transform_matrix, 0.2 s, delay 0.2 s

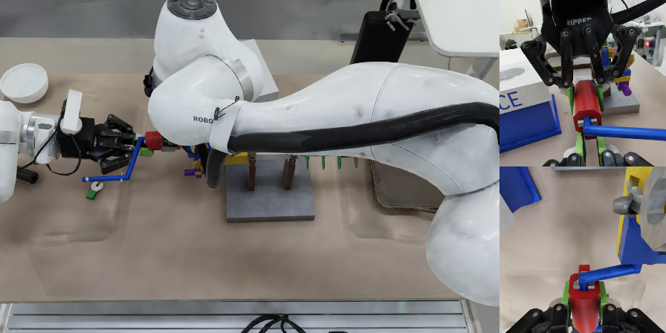R 472 146 140, -1 24 -97, -100 -4 0, 31. L 470 193 116, 4 -97 -24, -100 -4 -1, 13. Camera -13 -7 858, 51 -2 -86, -1 -100 2
right matrix: 0.037 -0.999 -0.008 0.472 -0.969 -0.038 0.244 0.146 -0.244 -0.002 -0.970 0.140; gripper: 0.031
left matrix: -0.003 -0.999 0.042 0.470 -0.244 -0.040 -0.969 0.193 0.970 -0.013 -0.244 0.116; gripper: 0.013

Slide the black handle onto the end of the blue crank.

right matrix: 0.036 -0.999 -0.007 0.472 -0.969 -0.037 0.244 0.148 -0.244 -0.002 -0.970 0.140; gripper: 0.044
left matrix: -0.009 -0.999 0.045 0.469 -0.245 -0.042 -0.969 0.192 0.970 -0.020 -0.244 0.116; gripper: 0.026
